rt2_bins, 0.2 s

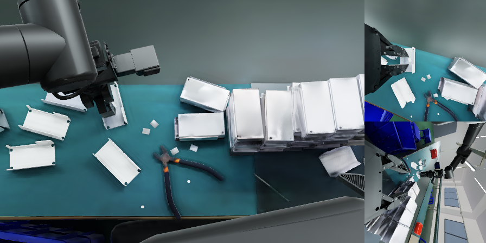R 149 -213 191, 68 68 -26, 71 -71 0, 69. L 387 173 35, -1 0 -100, -98 -18 1, 26. Camera 148 35 836, 22 -2 -97, -11 -99 0

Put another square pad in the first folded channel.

0 128 128 128 128 128 128 90 124 119 143 128 127 139 193
